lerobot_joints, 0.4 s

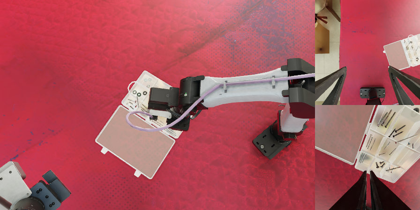R joints 46 107 78 -55 -4 4, 243 -42 82, 1 10 -99, 67 -74 -7, 7. L joints 13 75 90 -79 6 10, 277 353 299, 44 -1 -90, 1 -100 2, 90. Camera 125 126 923, 23 -18 -96, -62 -79 0
{"right_j1.pos": 46.2, "right_j2.pos": 107.2, "right_j3.pos": 77.6, "right_j4.pos": -55.5, "right_j5.pos": -3.6, "right_j6.pos": 4.1, "right_grip.pos": 8, "left_j1.pos": 12.8, "left_j2.pos": 75.5, "left_j3.pos": 90.3, "left_j4.pos": -79.2, "left_j5.pos": 6.2, "left_j6.pos": 10.4, "left_grip.pos": 100}

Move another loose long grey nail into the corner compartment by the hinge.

{"right_j1.pos": 40.0, "right_j2.pos": 96.7, "right_j3.pos": 66.1, "right_j4.pos": -45.4, "right_j5.pos": -5.1, "right_j6.pos": -58.7, "right_grip.pos": 6, "left_j1.pos": 12.8, "left_j2.pos": 75.5, "left_j3.pos": 90.3, "left_j4.pos": -79.2, "left_j5.pos": 6.2, "left_j6.pos": 10.4, "left_grip.pos": 100}
